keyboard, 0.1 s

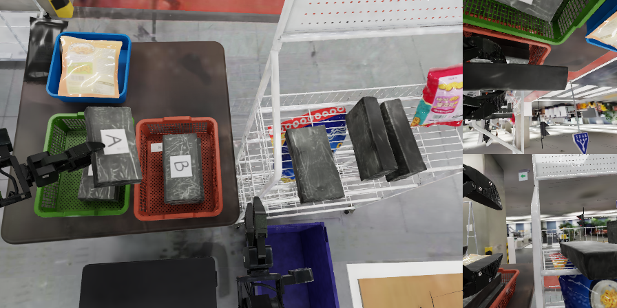R 121 744 139, -6 1 100, -5 100 -1, 80. L -281 783 271, 78 39 50, 39 -91 11, 48. Camera 867, 8 94 33, 100 -9 0

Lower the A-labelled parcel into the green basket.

R> d11 f4 s3 x1 L> a5 f6 s1 e1 j1 x43
